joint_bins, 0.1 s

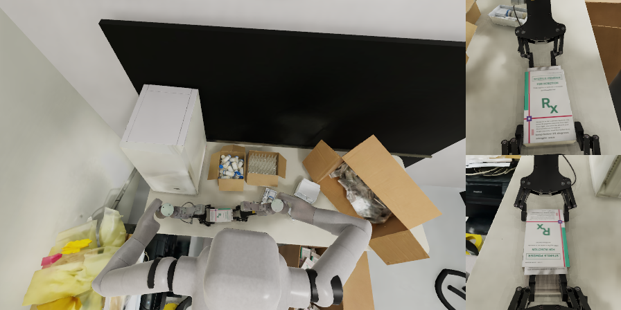R joints 58 44 -106 -100 41 -1 24, 264 22 29, -9 82 -56, 99 10 -1, 32. L joints 22 54 10 -108 -14 1 -58, 248 147 26, 8 -81 -58, -100 -9 0, 70. Camera 60 40 1164, 44 1 -90, 6 -100 2

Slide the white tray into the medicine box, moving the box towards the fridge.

128 127 128 128 128 129 127 115 128 128 128 128 128 128 128 208
